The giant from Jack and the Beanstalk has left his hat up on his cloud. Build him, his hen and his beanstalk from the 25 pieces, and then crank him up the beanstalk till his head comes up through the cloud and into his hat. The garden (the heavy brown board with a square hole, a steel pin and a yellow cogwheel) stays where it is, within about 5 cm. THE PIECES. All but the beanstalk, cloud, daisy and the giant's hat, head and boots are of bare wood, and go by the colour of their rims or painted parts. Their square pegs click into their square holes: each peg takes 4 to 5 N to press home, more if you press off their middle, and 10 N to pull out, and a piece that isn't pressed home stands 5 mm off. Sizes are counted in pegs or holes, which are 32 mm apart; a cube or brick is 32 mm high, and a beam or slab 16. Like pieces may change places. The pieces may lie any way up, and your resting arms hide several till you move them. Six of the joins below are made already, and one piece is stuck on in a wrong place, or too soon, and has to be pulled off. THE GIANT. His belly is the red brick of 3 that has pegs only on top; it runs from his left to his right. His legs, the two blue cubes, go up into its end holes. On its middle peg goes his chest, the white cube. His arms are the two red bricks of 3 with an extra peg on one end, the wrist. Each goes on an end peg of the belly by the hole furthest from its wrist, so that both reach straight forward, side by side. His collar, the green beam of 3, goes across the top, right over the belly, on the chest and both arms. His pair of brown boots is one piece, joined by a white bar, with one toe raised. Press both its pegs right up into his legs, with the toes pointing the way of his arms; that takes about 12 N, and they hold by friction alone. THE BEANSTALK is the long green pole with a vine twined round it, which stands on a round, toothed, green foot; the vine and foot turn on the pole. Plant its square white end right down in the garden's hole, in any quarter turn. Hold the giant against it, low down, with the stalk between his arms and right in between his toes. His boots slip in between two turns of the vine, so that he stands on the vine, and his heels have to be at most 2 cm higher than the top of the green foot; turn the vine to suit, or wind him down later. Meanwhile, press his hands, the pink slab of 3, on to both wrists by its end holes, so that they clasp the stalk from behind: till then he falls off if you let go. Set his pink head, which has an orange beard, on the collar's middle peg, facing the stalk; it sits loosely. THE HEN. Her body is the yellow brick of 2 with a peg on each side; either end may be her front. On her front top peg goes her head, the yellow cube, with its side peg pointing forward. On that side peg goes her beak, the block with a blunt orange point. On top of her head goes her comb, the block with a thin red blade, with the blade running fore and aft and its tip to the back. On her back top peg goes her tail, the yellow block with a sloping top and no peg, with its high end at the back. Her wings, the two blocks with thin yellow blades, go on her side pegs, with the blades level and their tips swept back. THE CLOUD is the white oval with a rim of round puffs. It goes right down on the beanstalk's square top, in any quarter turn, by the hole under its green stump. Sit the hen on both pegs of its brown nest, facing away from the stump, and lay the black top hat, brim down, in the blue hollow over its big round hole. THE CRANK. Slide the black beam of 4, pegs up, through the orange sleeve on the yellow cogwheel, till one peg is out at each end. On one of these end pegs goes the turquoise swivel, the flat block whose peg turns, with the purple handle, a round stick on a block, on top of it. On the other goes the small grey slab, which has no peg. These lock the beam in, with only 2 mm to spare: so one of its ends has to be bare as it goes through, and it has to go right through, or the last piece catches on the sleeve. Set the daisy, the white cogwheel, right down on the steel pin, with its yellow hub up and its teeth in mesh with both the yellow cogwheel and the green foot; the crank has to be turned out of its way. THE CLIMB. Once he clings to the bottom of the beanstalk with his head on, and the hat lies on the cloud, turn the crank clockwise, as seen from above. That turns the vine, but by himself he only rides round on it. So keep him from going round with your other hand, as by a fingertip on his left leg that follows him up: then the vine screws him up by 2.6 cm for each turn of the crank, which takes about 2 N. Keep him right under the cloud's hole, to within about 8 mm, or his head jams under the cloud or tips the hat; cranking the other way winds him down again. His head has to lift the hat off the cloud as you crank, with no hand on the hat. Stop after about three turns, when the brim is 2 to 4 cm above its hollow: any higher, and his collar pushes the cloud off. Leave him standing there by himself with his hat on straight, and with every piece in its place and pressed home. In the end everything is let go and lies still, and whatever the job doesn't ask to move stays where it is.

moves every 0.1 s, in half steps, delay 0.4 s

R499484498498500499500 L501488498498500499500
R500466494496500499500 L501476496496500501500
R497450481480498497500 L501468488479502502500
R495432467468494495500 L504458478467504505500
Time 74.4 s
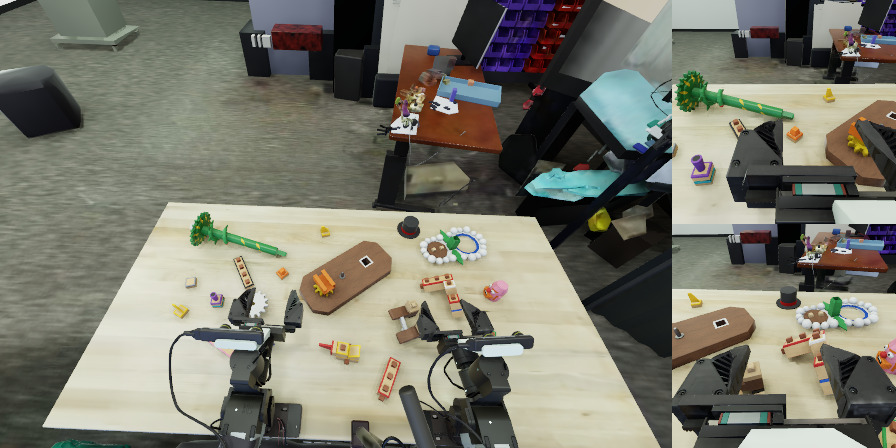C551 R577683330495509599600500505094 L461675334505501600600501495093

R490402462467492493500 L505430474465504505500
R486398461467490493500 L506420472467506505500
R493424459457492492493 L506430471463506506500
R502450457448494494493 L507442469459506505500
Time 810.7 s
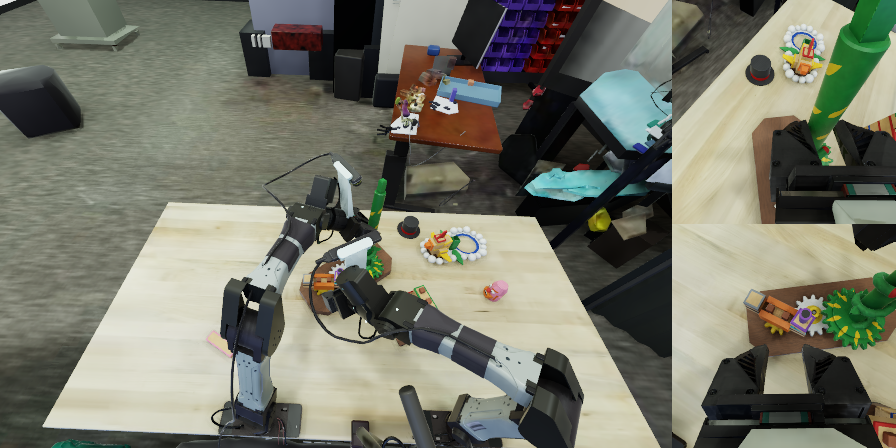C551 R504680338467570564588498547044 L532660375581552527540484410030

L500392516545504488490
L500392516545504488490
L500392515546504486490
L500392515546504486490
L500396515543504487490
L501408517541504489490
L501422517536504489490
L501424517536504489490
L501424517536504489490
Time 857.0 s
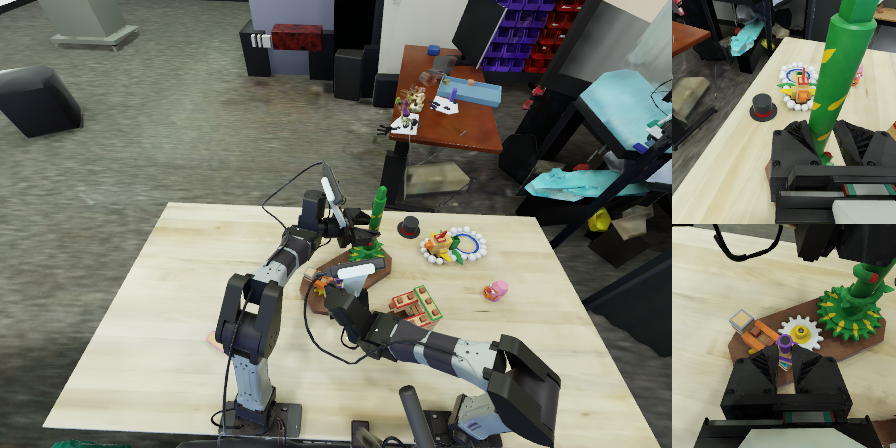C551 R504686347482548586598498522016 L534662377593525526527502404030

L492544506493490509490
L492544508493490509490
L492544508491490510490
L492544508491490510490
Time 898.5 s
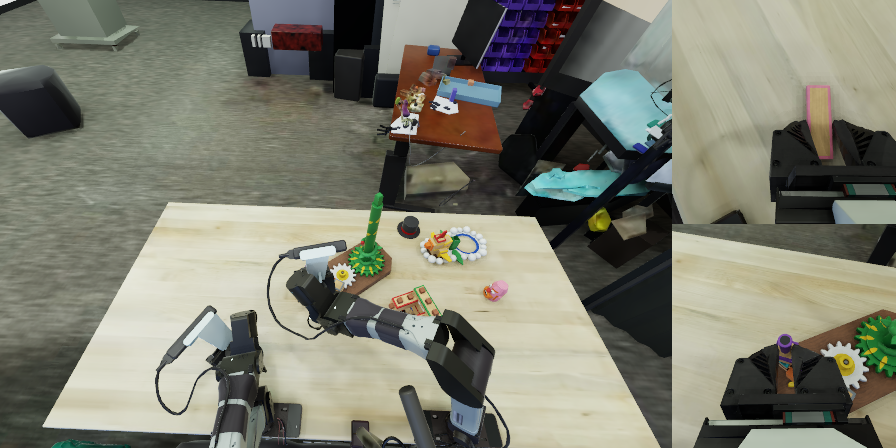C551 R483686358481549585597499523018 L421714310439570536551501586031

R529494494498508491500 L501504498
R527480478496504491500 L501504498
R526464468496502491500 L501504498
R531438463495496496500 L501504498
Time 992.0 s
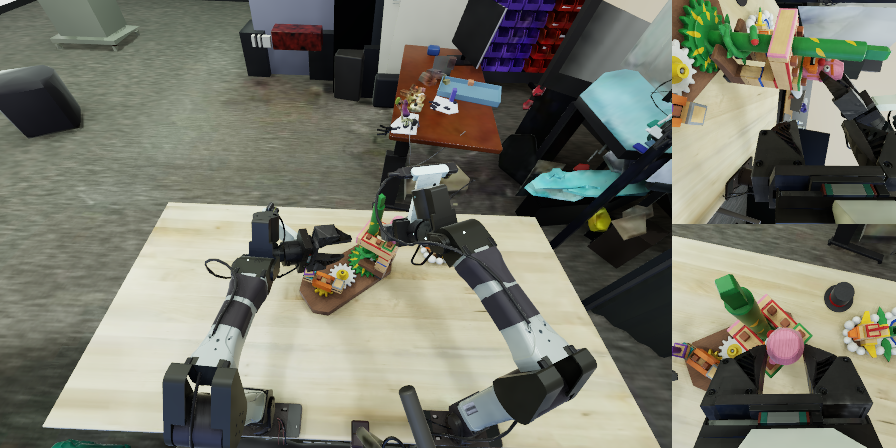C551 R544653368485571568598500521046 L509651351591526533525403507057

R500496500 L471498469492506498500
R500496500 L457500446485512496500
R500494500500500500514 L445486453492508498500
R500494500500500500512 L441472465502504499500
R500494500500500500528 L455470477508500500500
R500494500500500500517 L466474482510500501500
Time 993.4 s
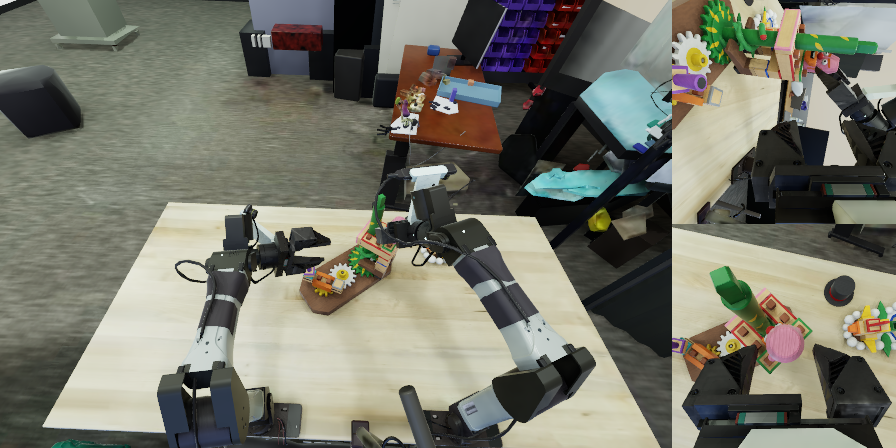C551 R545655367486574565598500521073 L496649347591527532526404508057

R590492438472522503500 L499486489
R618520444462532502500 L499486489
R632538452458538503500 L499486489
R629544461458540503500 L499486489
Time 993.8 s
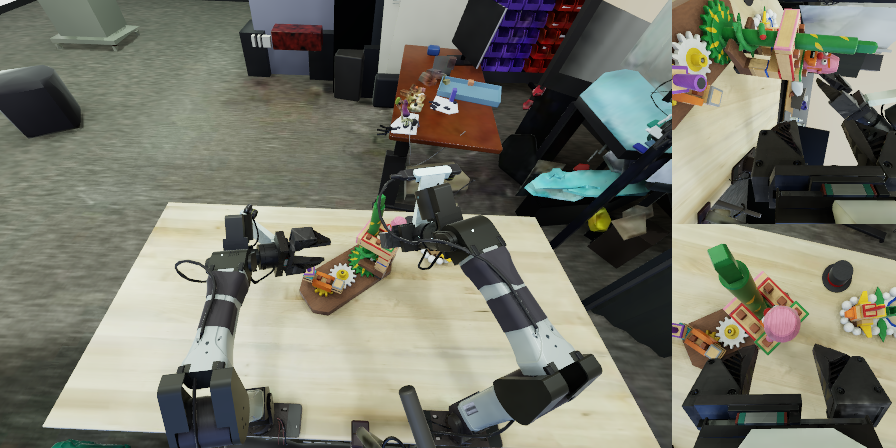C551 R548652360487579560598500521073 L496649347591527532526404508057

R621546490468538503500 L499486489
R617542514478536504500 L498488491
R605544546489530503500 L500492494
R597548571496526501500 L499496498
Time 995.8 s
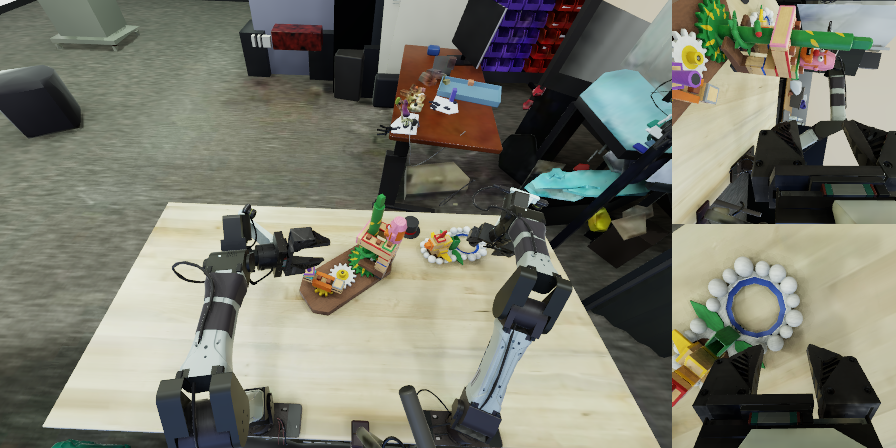C551 R633703385517593532588501452057 L496647346591526532525403507057

R506496502
R504496499
R502498499
R504498499
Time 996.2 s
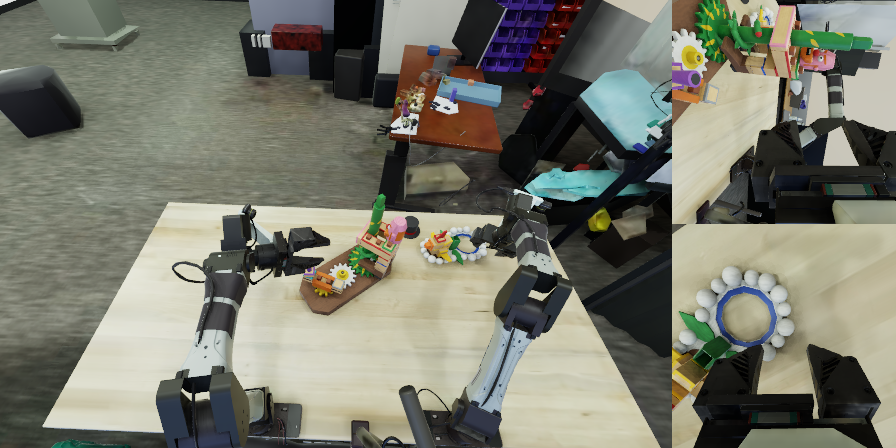C551 R636704386518593533587500451057 L496647346591526532525403507057

R504498499
R502498499
R502498499
R502498499
R503498497
R503498497
R502498499
R503498497
R503498497
R503498497
R503498497
R503498497
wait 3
R503508503
R504516507
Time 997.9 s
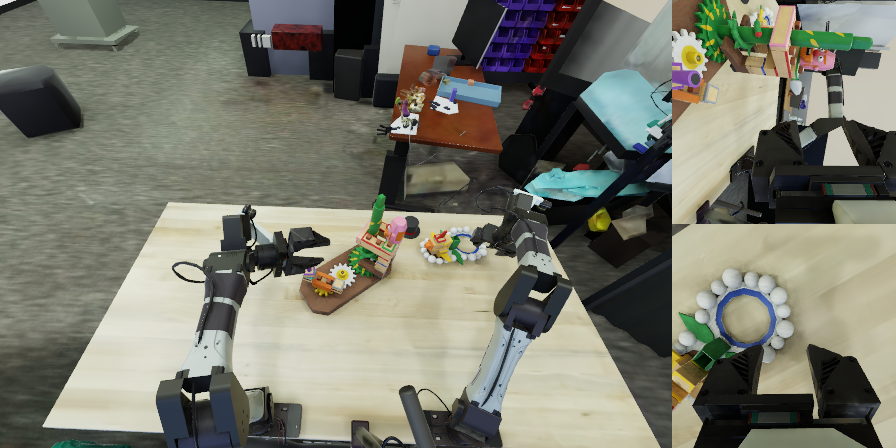C551 R637704386519592533587500451057 L496647346591526532525403507057

R508528515
R511536520501498498500
R512544522
R511534520502500499500
R510526515
R508518515502500499500
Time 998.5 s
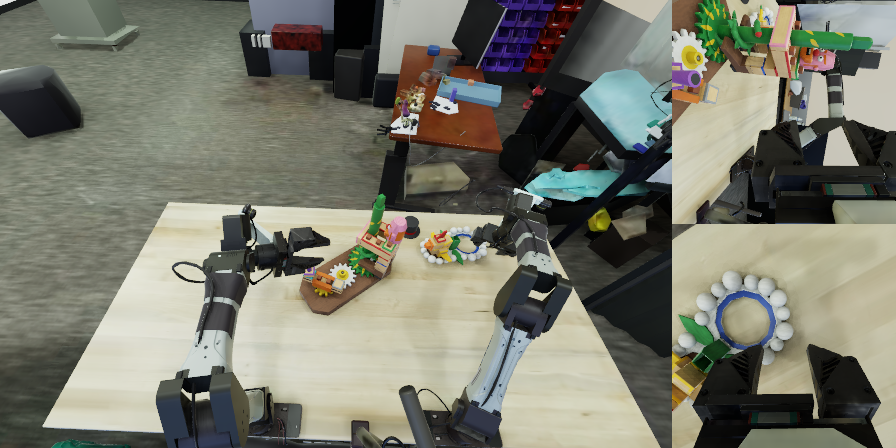C551 R637705387520592534587499451057 L496647346591526532525403507057

R506526510
R503532505
R501536502495500503500
R502538501495500503500
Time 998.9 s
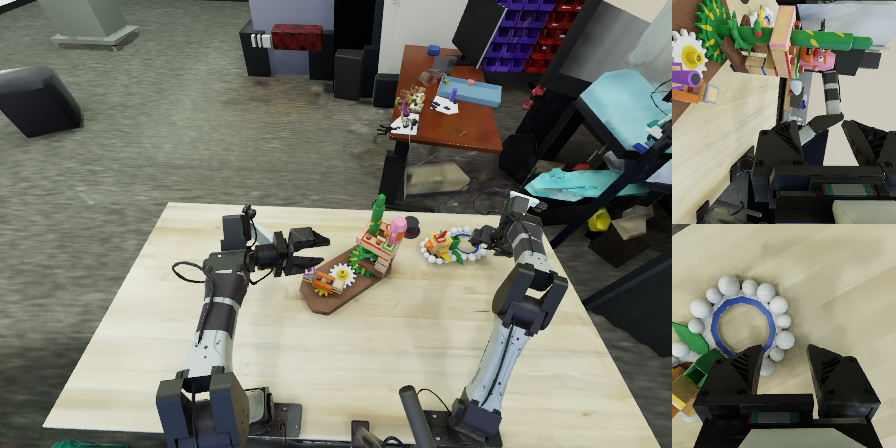C551 R638709389520592535588499452057 L496647346591526532525403507057

R502532501
R501522502
R499516502
R499514502
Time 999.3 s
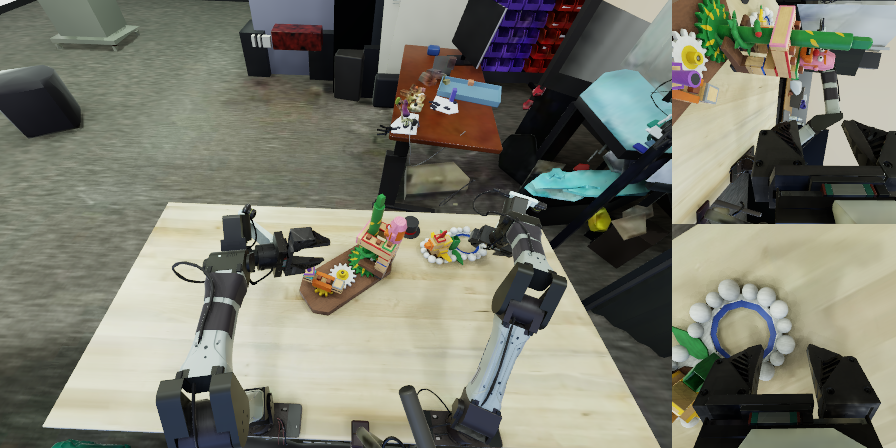C551 R639710390520591535588499452057 L496647346591526532525403507057

R499514502
R499514502
R500516500
R500516500
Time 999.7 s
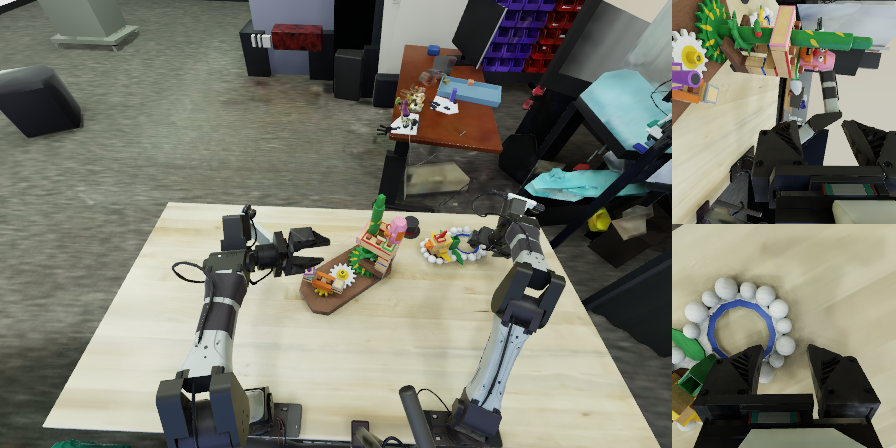C551 R639712390520592534588499452057 L496647346591526532525403507057

R500514500
R498514499
R498514499
R498514499
R498516499
R500514500
R500514500
R500512500
R498508501
R498506501
R500506500
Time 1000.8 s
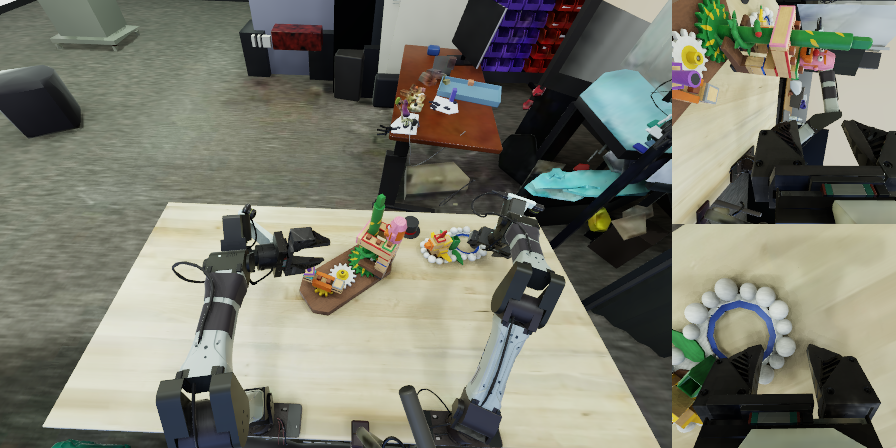C551 R639713390520592534588499452057 L496647346591526532525403507057

R500506500
R500506500
R499506502
R500506500
R499506502
R499506502
R500506500
R500506500
R500506500
R502506501
R502506501
R500506500
R502506501
R502506501
R500506500
R500506500
R502506501
R502506501
R502506501
R500506500
R502506501
R502506501
R502504501
R502504501
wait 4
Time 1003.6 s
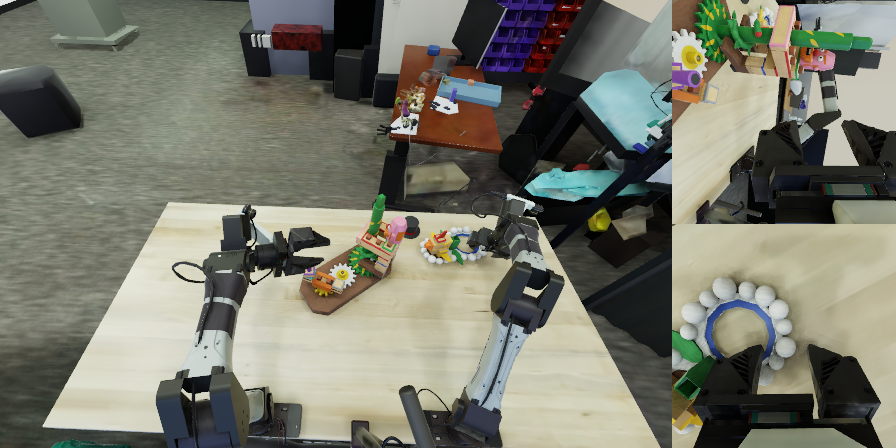C551 R639714390520592534588499452057 L496647346591526532525403507057

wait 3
R499496502500500500460
R499496502500500500460
R499496502500500500462
R498498499500502500474
R498498499500502500474
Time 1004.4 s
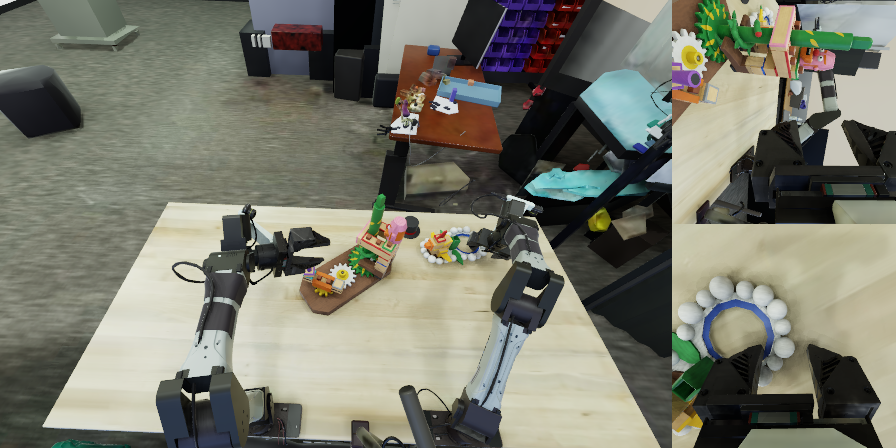C551 R639714390519592533588499452048 L496647346591526532525403507057

R498498499500502500474
hold
hold
hold
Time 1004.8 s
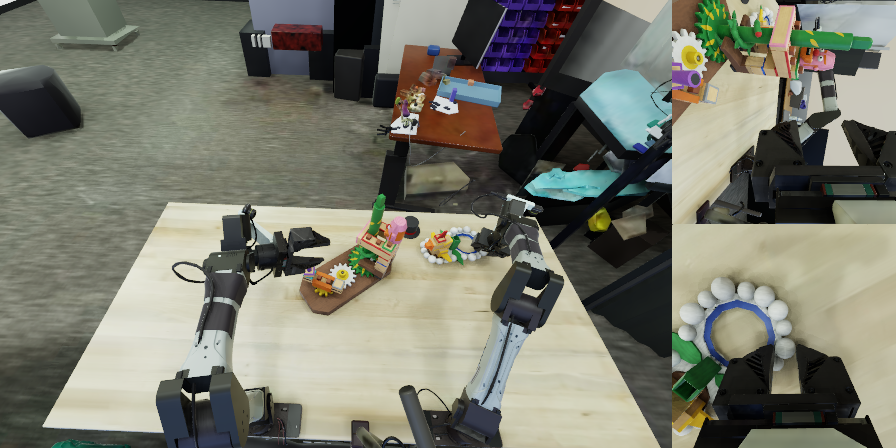C551 R639714390519592533588499453028 L496647346591526532525403507057

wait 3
R498498485500510500490
R497498472500520500490
R503496445501548496490
R511494418502570492490
R498496396497576495490
R483500389494576498490
R466500391492570500490
R452502391491568502490
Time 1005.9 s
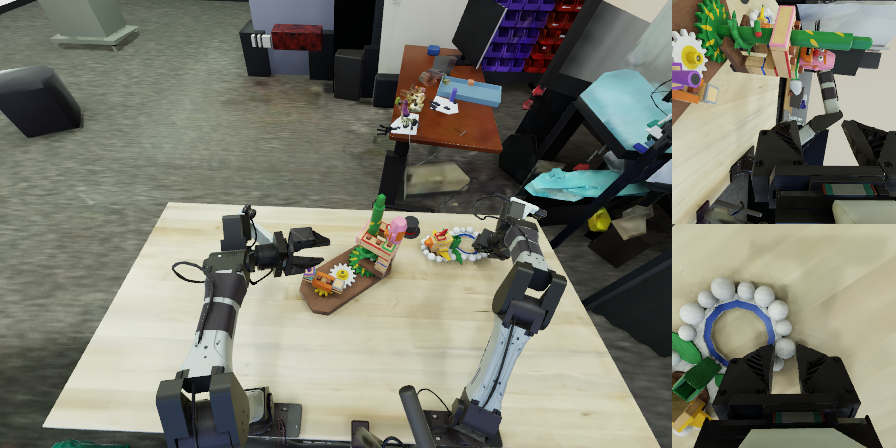C551 R639714387524591533581500442028 L496647346591526532525403507057

R437502391491566504490
R427502390490564506490
R417502396490564507490
R409502396489564509490
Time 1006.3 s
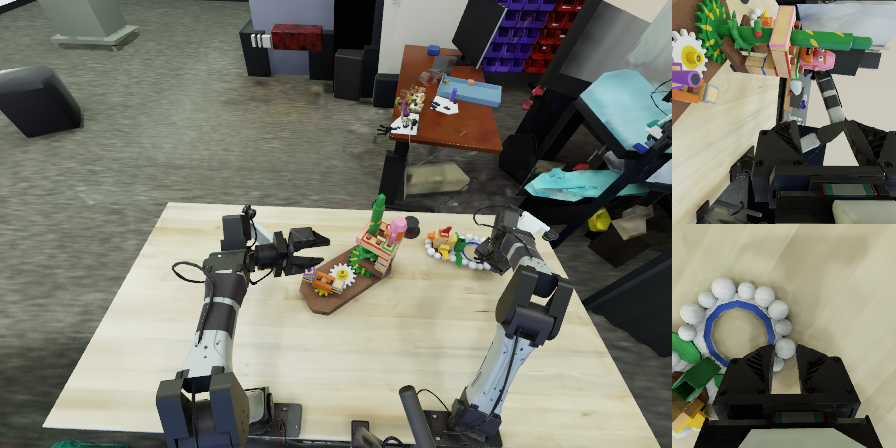C551 R638714374536591523554500416028 L496647346591526532525403507057

R404502398489566509490
R399502399490568512490
R398502411492564512490
R399500424492562512490
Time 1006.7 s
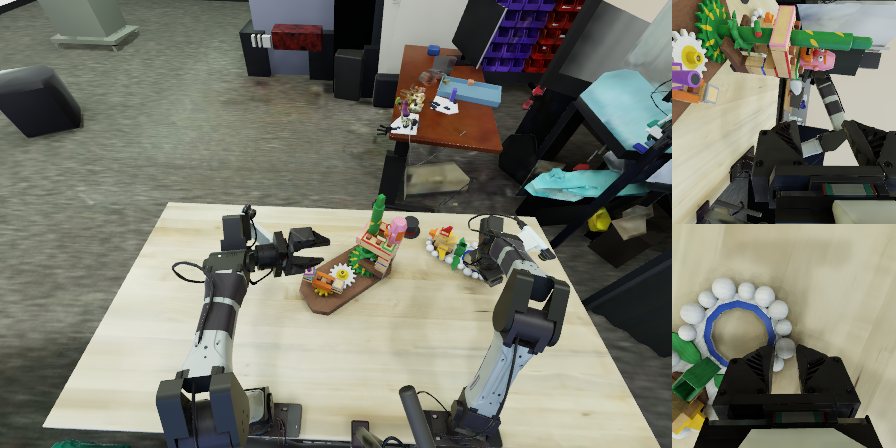C551 R630714364542590511526500403028 L496647346591526532525403507057

R410500442495550511490
R425500456495538511490
R449500467495524509490
R470498475496516507490
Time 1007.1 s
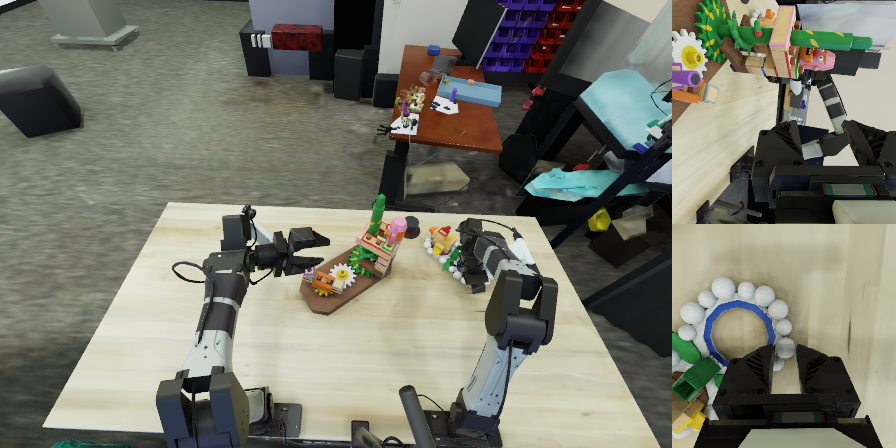C551 R618714357542591500496501400028 L496647346591526532525403507057

R483498481495510505490
R485498481495506505490
R486498482493504504490
R488498482493502504490
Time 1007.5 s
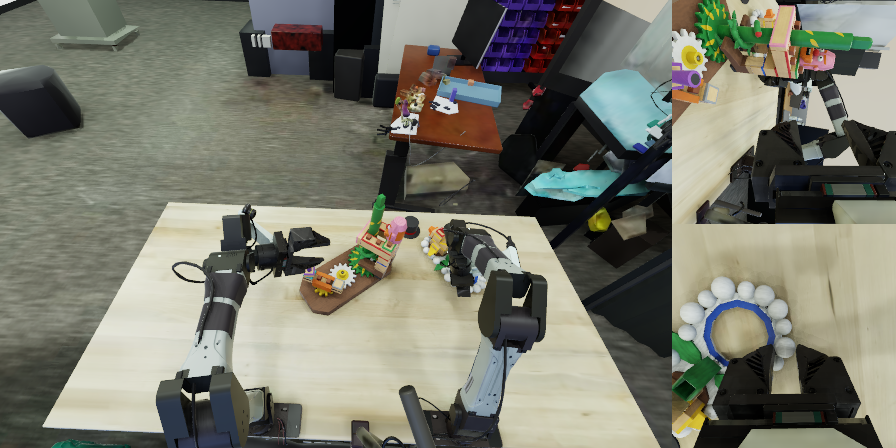C551 R609714353540591494480502402028 L496647346591526532525403507057

R488498482493502504490
R488498482493500504490
R488498482495500505490
R488498482495500505490
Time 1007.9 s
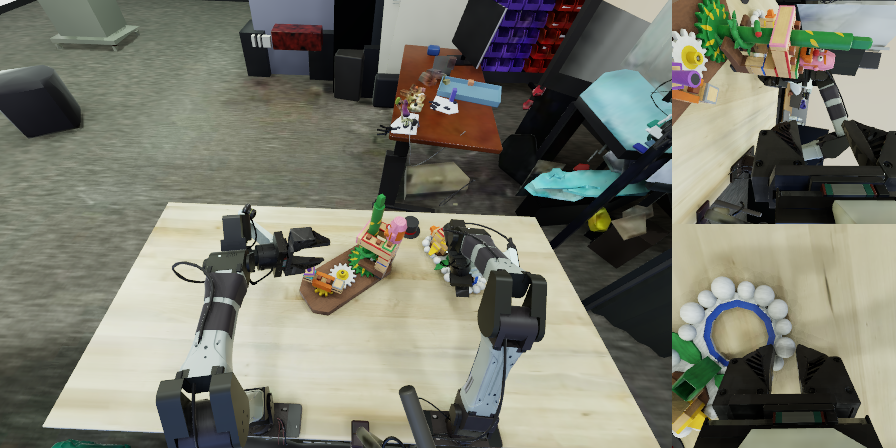C551 R609714353539592493477502403028 L496647346591526532525403507057

R488498482495500505490
R488498482495500505490
R488498482495500505490
R488498482495500505490
R488500482495500505490
R488500482495500505490
R490500485495500505490
R490500485495500505490
R490500485495502505490
R490498485495500505490
R490498485495502505490
R490498485495500505490
R490498485495500505490
R491500487495500503490
R491500487495500503490
R495500495498500501504
R501498504502500501500
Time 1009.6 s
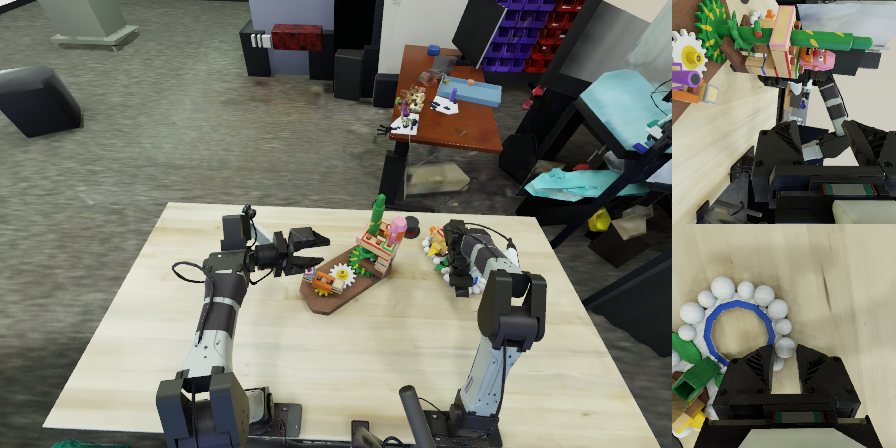C551 R609714353539592492477501403028 L496647346591526532525403507057

R501498502500500500514
R500498500500500500508
R500492492496500499500
R502488484493500496500
R489472495496496501500
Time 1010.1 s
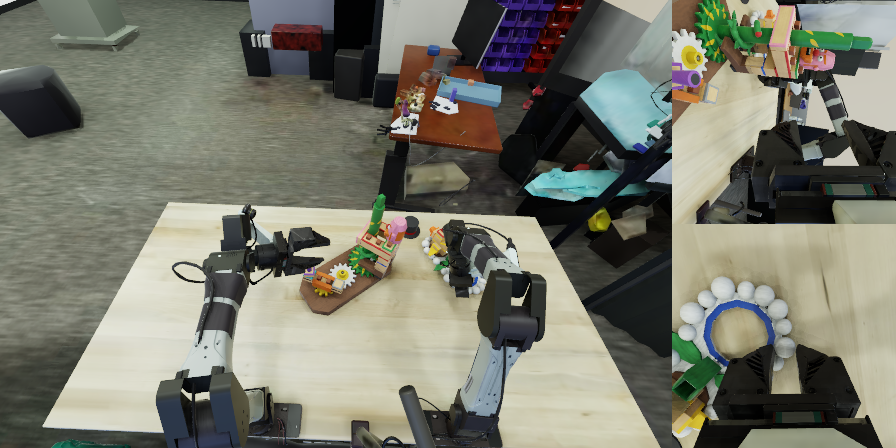C551 R608715352539592492477501403029 L496647346591526532525403507057

R477458508501490504500
R466428538518476511500
R460406561533464517500
R469368560550446516500
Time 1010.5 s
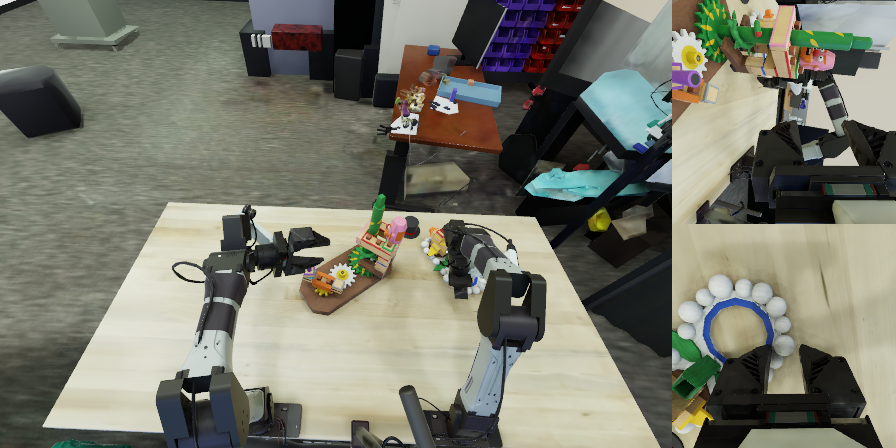C551 R607715352537593491476500403036 L496647346591526532525403507057

R484340558563434511500
R493326542570424501500
R500332531571422493500
R494342536574416481500
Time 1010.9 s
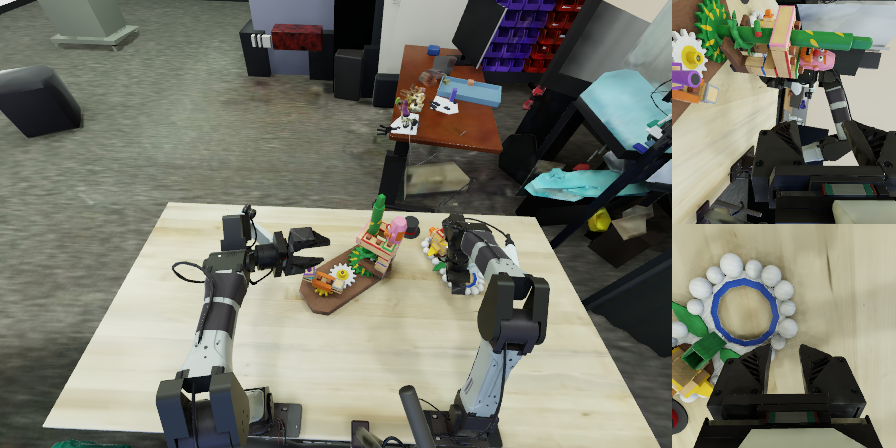C551 R601708356529596499484504401036 L496647346591526532525403507057

R484346550578412474500
R481380574576408467500
R486408594575406463500
R501466615568406459506
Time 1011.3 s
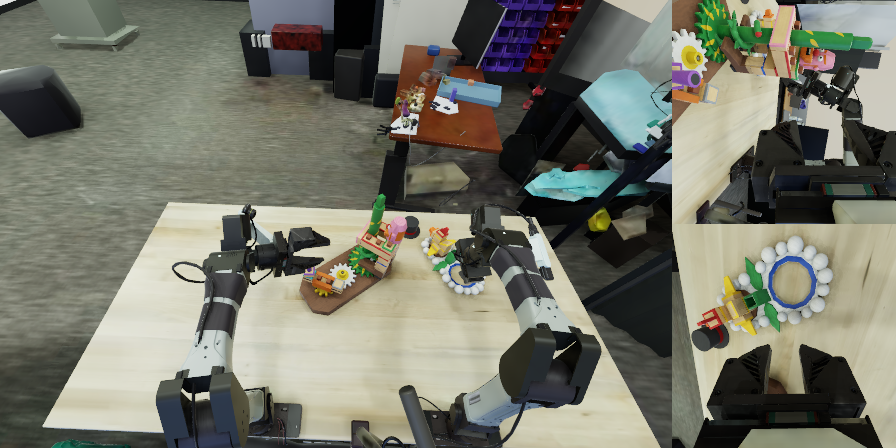C551 R598682358517591538513536408036 L496647346591526532525403507057

R511508624562406455506
R520532620564408449508
R524540608568410444505
R526532584575414440507
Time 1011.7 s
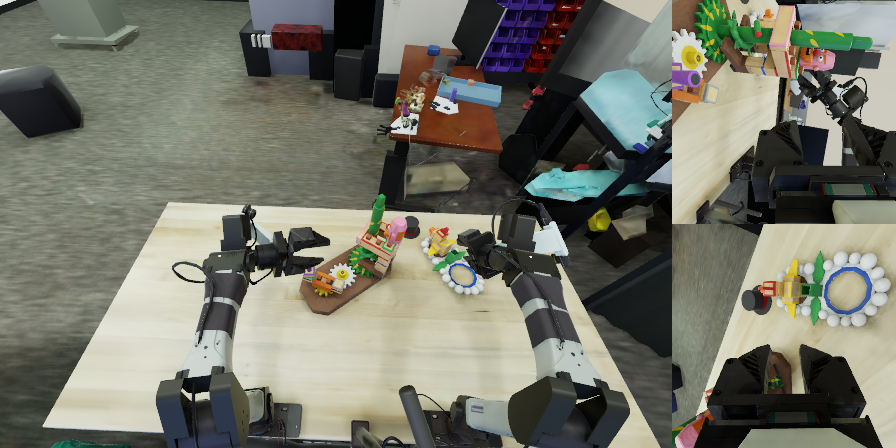C551 R595669364501574568549559436037 L496647346591526532525403507057

R529518573582416438505
R529510554589420436507
R527512537591424434505
R524522511591432434505
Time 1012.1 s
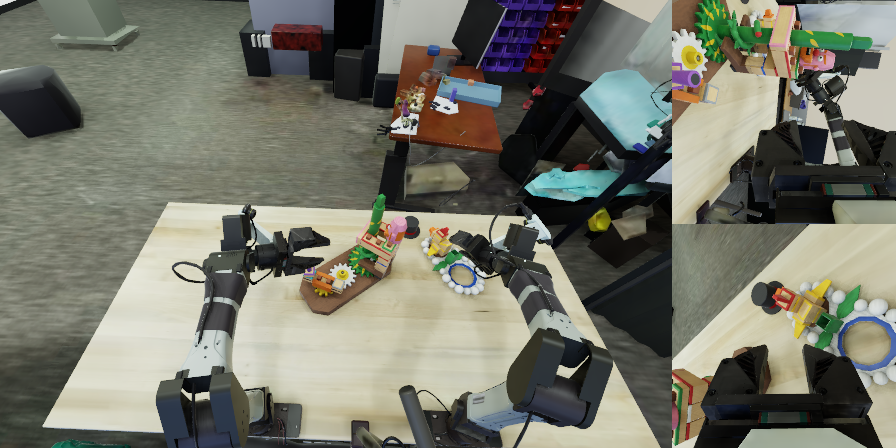C551 R598682376480562576575559472046 L496647346591526532525403507057

R522526496591436434500
R526536482579450439500
R532544476568460444500
R529536479552474454500
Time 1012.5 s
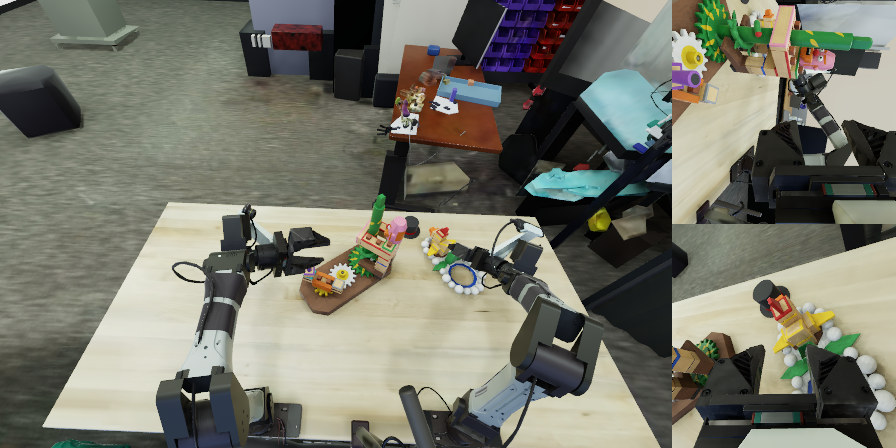C551 R602692380462544582588545516054 L496647346591526532525403507057

R525528484540482461500
R512510493531488471500
R506496500525490478500
R506494502519494485500
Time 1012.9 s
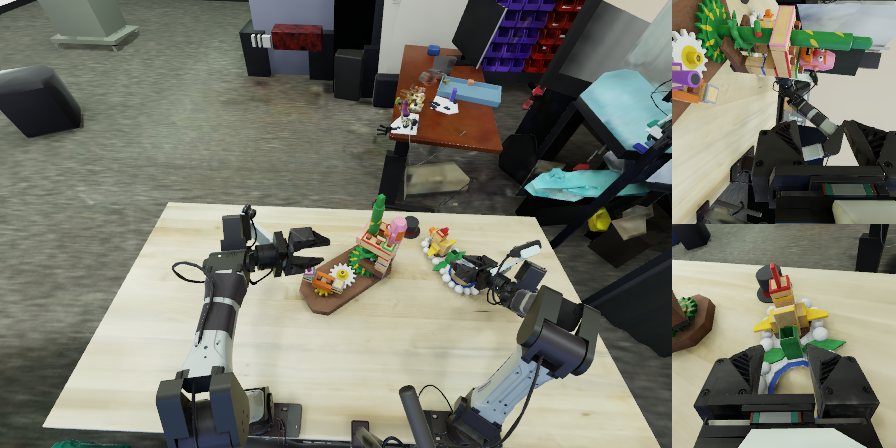C551 R607703376452530583588519544056 L496647346591526532525403507057

R506496502516496488500
R506498502513496489500
R506500500511496491500
R506502500510496493500
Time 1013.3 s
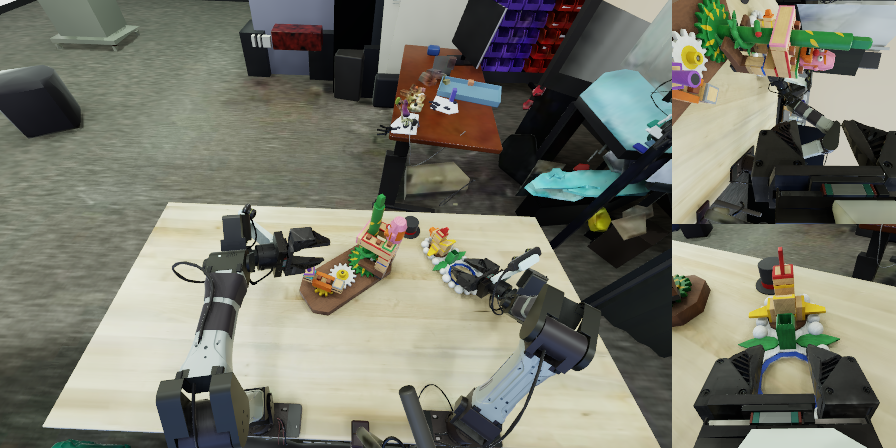C551 R608706374451527583587507549056 L496647346591526532525403507057

R506502500510498493500
R506502500508498492500
R506502500508498492500
R506502500508498492500
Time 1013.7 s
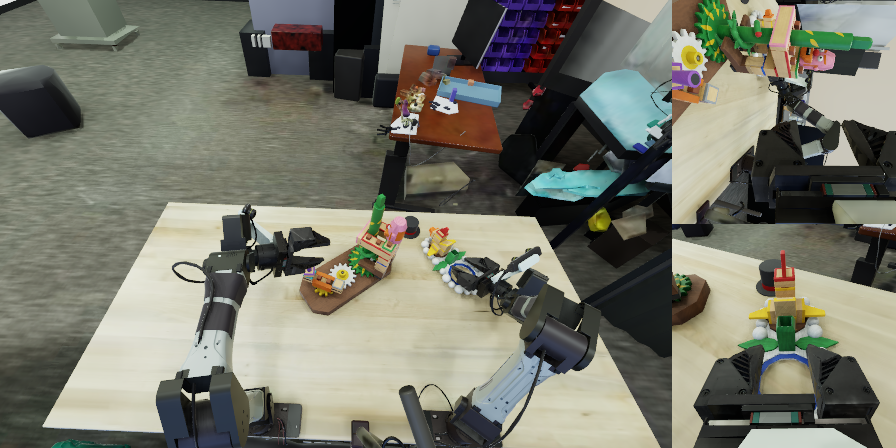C551 R608705375451526583586504550056 L496647346591526532525403507057

R506502500508498492500
R506502500508498494500
R506502500508498494500
R506502500508498494500
R506502500508498494500
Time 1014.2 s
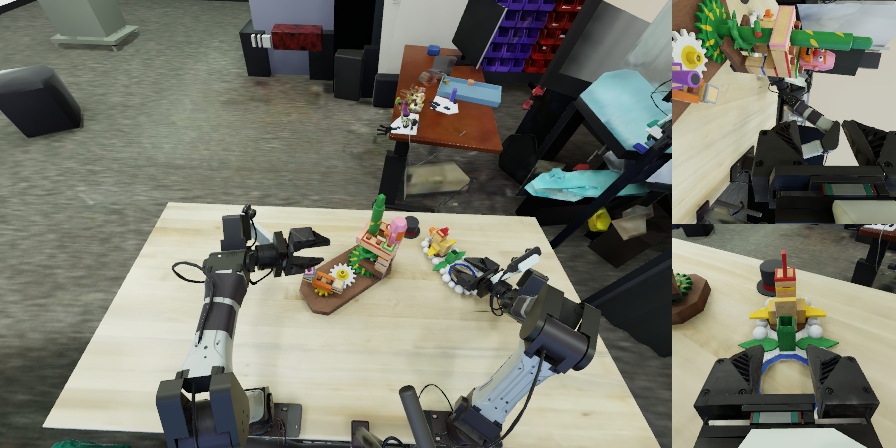C551 R608705375450525583586503551056 L496647346591526532525403507057

R506502500508498494500
R506502500508498494500
R504500501505500495500
R502498501505500495500
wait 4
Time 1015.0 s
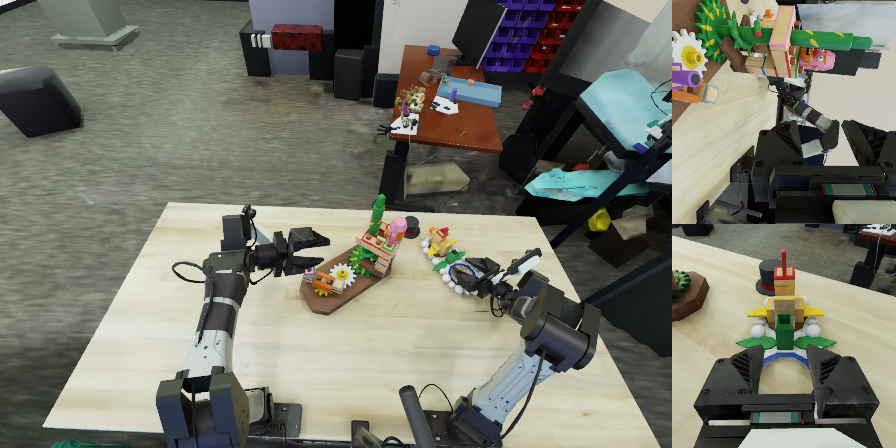C551 R609706375450524583586501551056 L496647346591526532525403507057

hold
R496504507
R492506514
R490510528500504500500
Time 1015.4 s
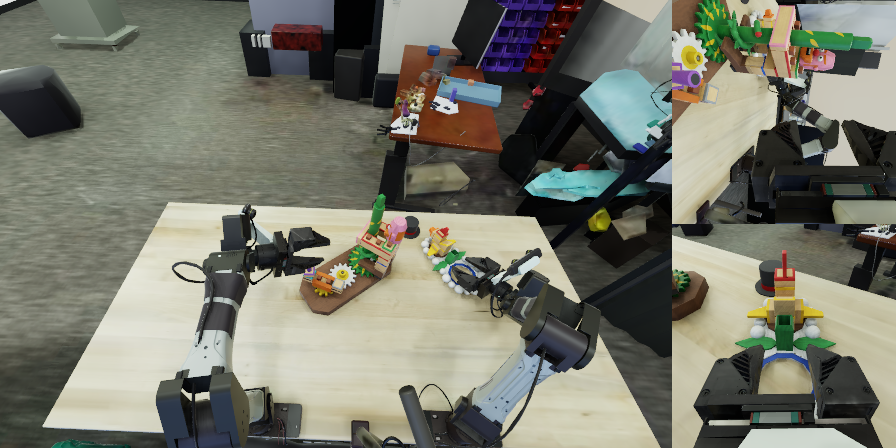C551 R609705375451524584586499551056 L496647346591526532525403507057

R494510536499508498500
R496506538499510498500
R498502537499508498500
R502500532500508500500
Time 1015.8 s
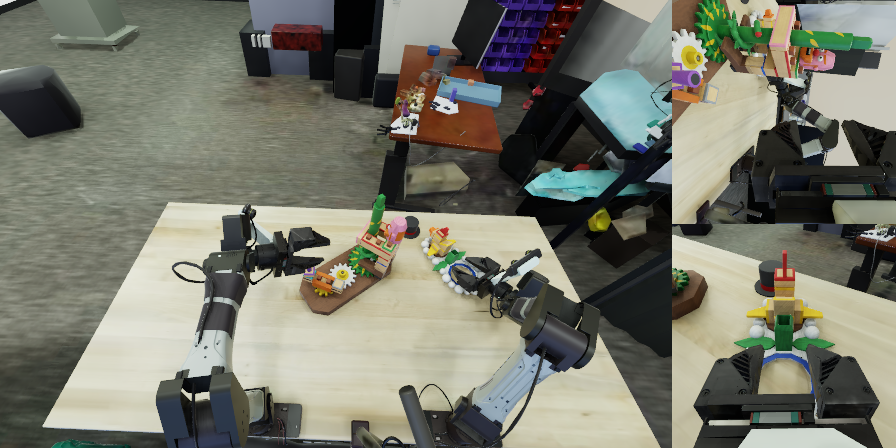C551 R609706375451523584586498551056 L496647346591526532525403507057

R502500532500506500500
R500498531
R503494528
R501492527501504498500
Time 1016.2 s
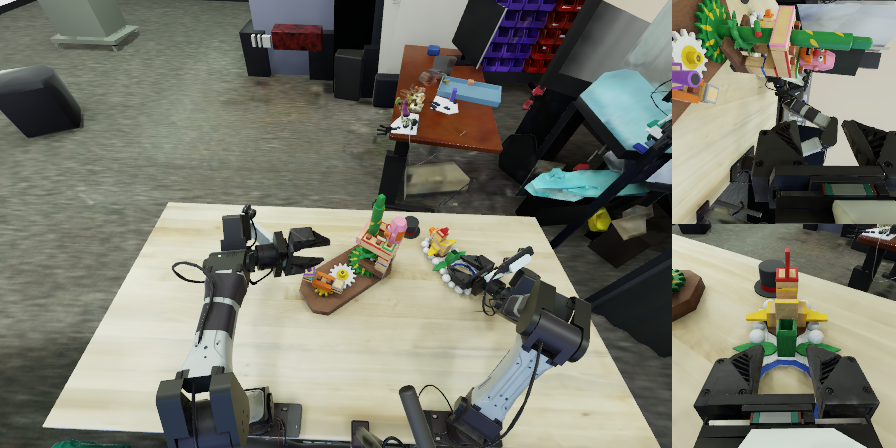C551 R606708378451524584586498551056 L496647346591526532525403507057

R501494527500502500500
R501494525
R502496521
R503496518
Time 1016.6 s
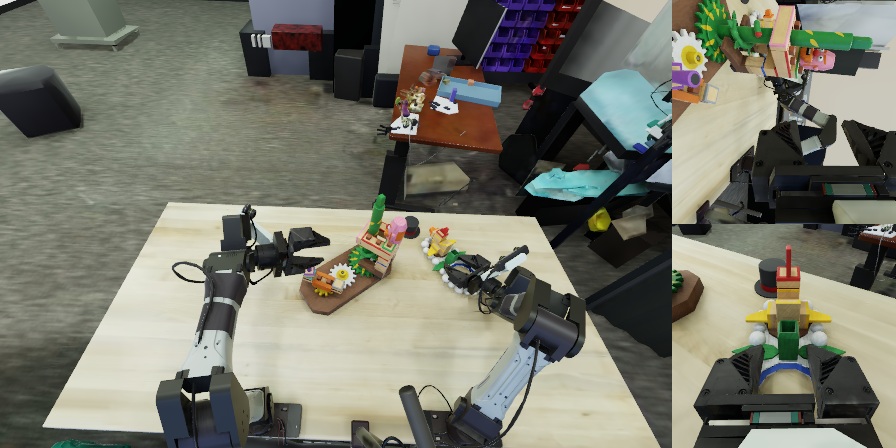C551 R604709380451524584586499551056 L496647346591526532525403507057

R506494516
R508494517
R506494516
R506494516
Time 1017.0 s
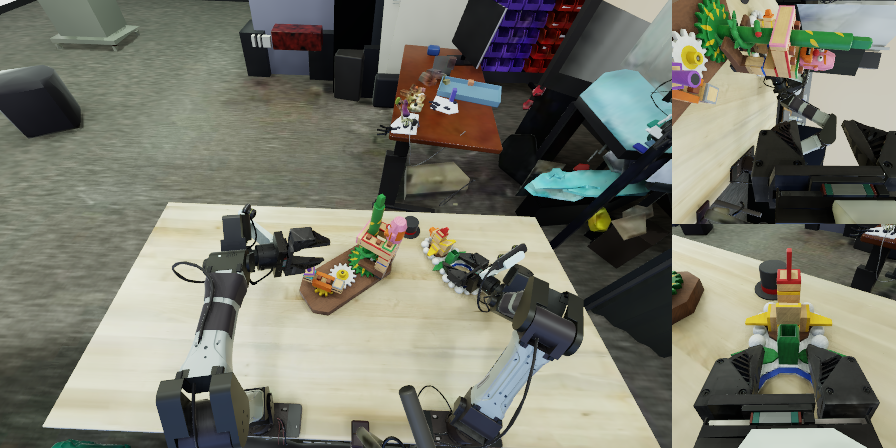C551 R604709381450524584586499551056 L496647346591526532525403507057

R508494517
R506494516
R506494516
R506494516
R506494516
R506494516
R506494514
R506496510
R505500505
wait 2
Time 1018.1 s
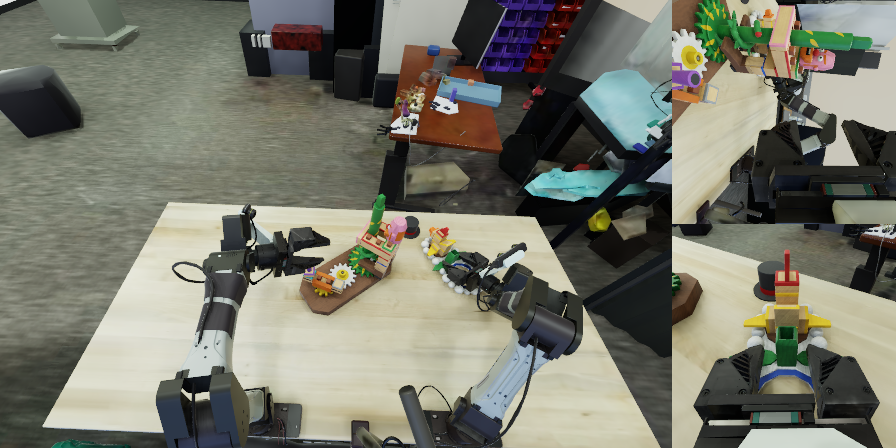C551 R604709382451524584586499551056 L496647346591526532525403507057

hold
hold
hold
hold
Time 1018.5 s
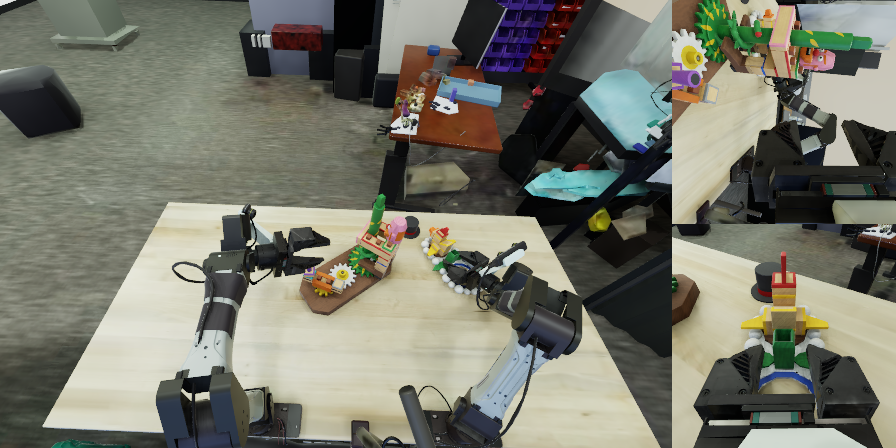C551 R604709383452524584587499550056 L496647346591526532525403507057

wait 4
R500500500500500500460
R500498500500500500460
R500500500500500500463
R500500500500502500475
R501500498500502500475
R501500498500502500475
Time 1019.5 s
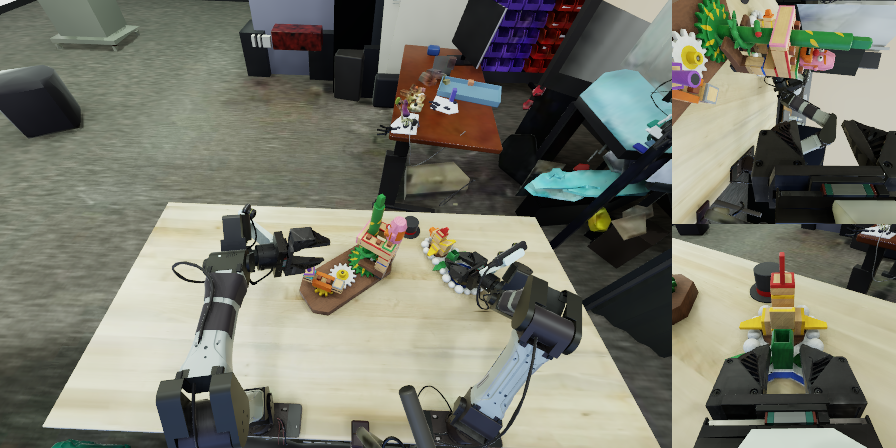C551 R604709383452524584587499550032 L496647346591526532525403507057

hold
hold
hold
hold
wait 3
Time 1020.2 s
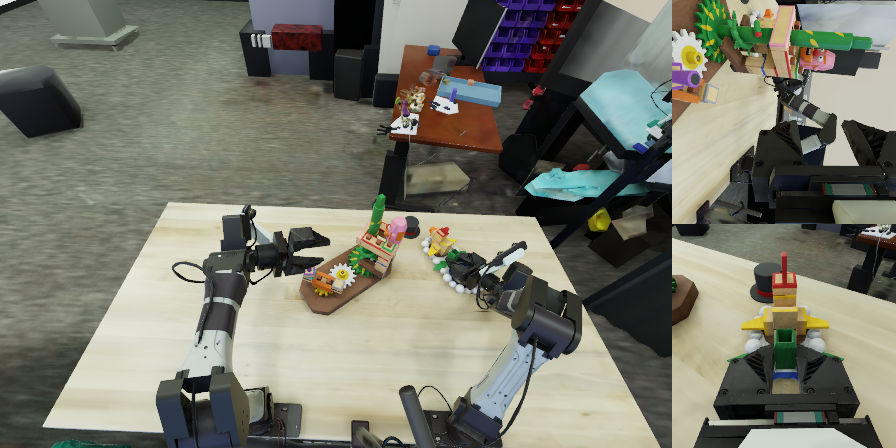C551 R604708383452524584587499550026 L496647346591526532525403507057

hold
hold
R501468504507496496490
R499438510514494494490
